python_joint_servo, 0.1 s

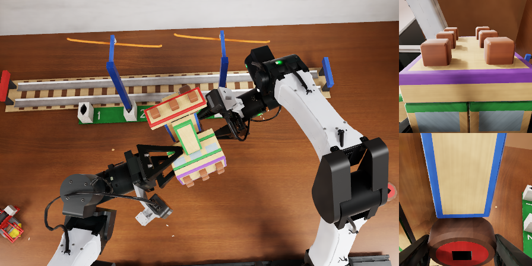R joints 16 114 96 -75 -69 -96, 314 5 218, -28 89 -36, 95 31 2, 51. L joints -11 60 18 56 60 78, 228 55 287, 30 -94 13, 5 -13 -99, 64. Camera 29 22 899, 37 -1 -93, -4 -100 0
right.servo_j([0.284, 1.991, 1.668, -1.312, -1.198, -1.672])
right.gripper.move(0.051)
left.servo_j([-0.190, 1.040, 0.311, 0.986, 1.046, 1.361])
left.gripper.move(0.064)

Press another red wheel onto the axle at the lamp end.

right.servo_j([0.345, 2.017, 1.677, -1.429, -1.324, -1.744])
right.gripper.move(0.009)
left.servo_j([-0.237, 1.035, 0.340, 1.013, 1.128, 1.362])
left.gripper.move(0.023)
